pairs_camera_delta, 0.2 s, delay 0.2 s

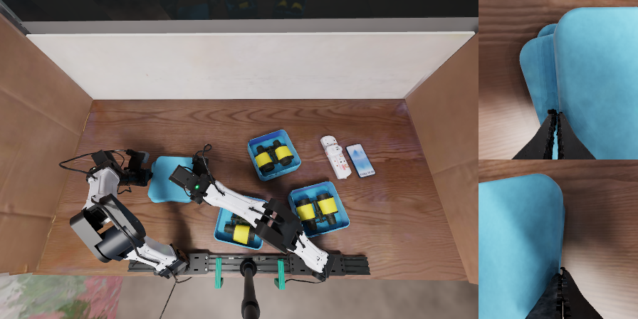R -171 77 859, -22 -9 97, 97 9 23, 0. L -371 65 878, 27 1 96, 96 9 -27, 0. Camera 898, -1 -38 -93

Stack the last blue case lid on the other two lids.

R: position x=-38 y=+12 z=+9 rotation rx=-1.6 ry=-5.9 rz=-2.0 | L: position x=+7 y=-5 z=+14 rotation rx=+1.4 ry=+5.0 rz=+0.1
